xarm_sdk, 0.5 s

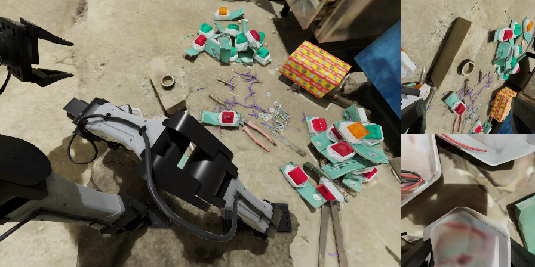R 250 237 34, 21 8 -97, 31 -95 -1, 56. L 363 324 277, 55 -43 -72, 65 -33 69, 70. Camera 62 -2 563, 37 0 -93, 1 -100 1
right.set_servo_cartesian([249.7, 236.7, 34.1, -179.4, -13.0, 18.0])
right.set_gripper_position(488)
left.set_servo_cartesian([363.3, 324.4, 277.4, 136.4, 5.4, 57.7])
left.set_gripper_position(608)

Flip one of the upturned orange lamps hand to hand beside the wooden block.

right.set_servo_cartesian([252.5, 247.3, 75.9, -172.7, -12.5, 19.2])
right.set_gripper_position(135)
left.set_servo_cartesian([379.9, 333.4, 268.8, 133.1, 14.1, 61.9])
left.set_gripper_position(557)
